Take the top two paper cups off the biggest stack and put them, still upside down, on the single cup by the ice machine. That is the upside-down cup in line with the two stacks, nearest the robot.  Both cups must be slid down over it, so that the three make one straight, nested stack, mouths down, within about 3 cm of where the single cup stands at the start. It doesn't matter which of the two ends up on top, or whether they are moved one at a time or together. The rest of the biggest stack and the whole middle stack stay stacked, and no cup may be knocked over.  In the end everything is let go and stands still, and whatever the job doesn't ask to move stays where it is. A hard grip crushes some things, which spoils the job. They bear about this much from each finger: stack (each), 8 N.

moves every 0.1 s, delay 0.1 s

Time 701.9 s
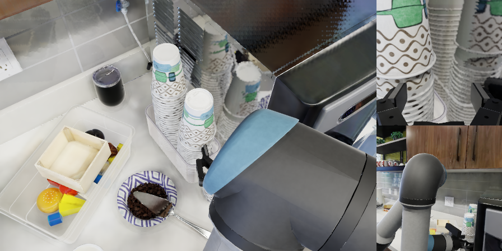C556 R520678357487526596599500513068

R500473500
R500473500
R499473500
R499473500
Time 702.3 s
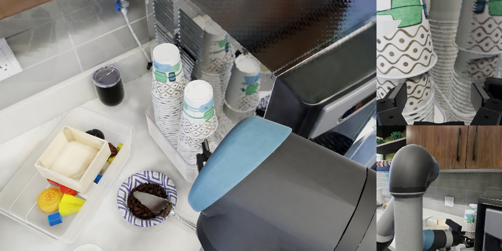C556 R520672357487526596599500513068

R499473500
R498473500
R498474500
R498474500
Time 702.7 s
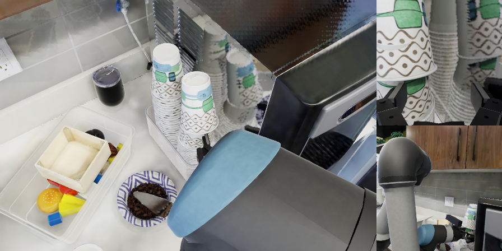C556 R520666357487526596599500513068

R497474500
R497474500
R496474501
R495474503
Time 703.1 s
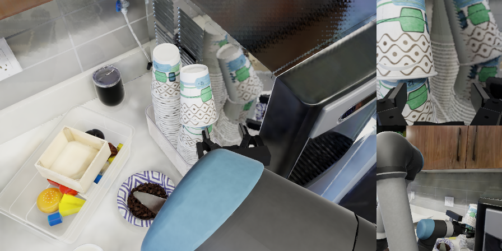C556 R520660357487526596599500513068

R494474504
R493474505
R492474505
R492474505
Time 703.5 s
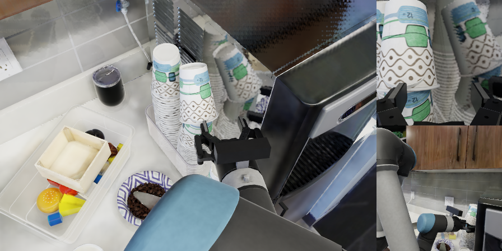C556 R519655358487526596599501513068

R492474505
R492475505
R490476506500501499507
R488478507500501499507
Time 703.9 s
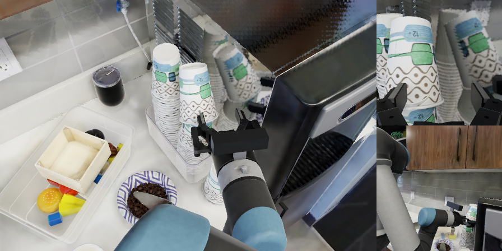C556 R517649359487526596599501513068

R486479509500501499507
R485480510500500500507
R485480511
R484480511
